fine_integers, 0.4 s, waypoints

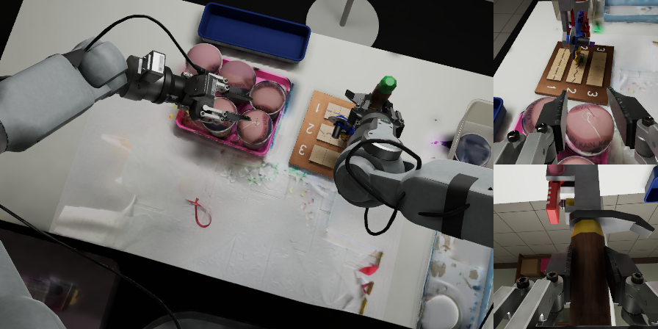R 555 -95 263, 69 -4 -72, 8 100 2, 28. L 495 136 202, 15 -83 -54, -98 -18 0, 35. Camera 142 42 1317, 22 6 -97, 26 -97 0
55541,-9465,26302,995,23735,-107,2778,49482,13625,20231,17835,-14908,9764,3537

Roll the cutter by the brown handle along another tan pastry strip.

55203,-11888,26186,923,23785,-189,0,49484,13631,20225,17844,-14917,9760,3600
